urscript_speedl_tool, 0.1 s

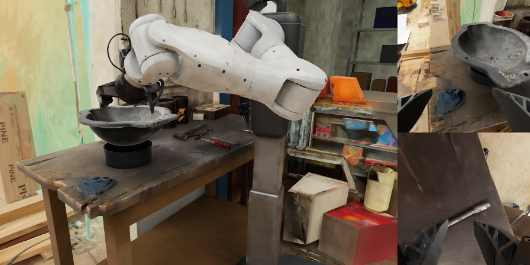R 249 372 1390, 18 97 -16, 46 -23 -86, 32. L -200 153 741, -46 57 68, 83 0 56, 80. Camera 416, 0 29 96, 100 0 0

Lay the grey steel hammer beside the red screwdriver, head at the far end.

speedl(in_tool([-0.088, -0.216, -0.058, 0.37, 0.16, -0.36]), a=5) # right
rq_move(145) # right
speedl(in_tool([0.000, 0.000, 0.000, 0.00, 0.00, 0.00]), a=5) # left
rq_move(0) # left
